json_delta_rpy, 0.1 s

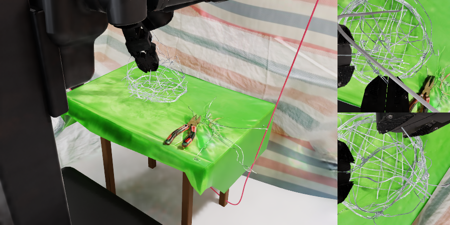R 366 31 148, 42 0 -91, 47 -85 21, 1. L 391 127 175, -11 -40 -91, -84 -45 31, 1. Camera -578 -798 755, 66 52 -54, 62 -78 0

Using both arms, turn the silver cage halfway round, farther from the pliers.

{"right": {"position": {"x": 4.4, "y": -3.1, "z": 9.2}, "rotation": {"roll": 0.1, "pitch": 0.1, "yaw": 3.1}, "grip": 0.00}, "left": {"position": {"x": -0.7, "y": -2.1, "z": 9.3}, "rotation": {"roll": 0.2, "pitch": -0.2, "yaw": 3.1}, "grip": 0.00}}
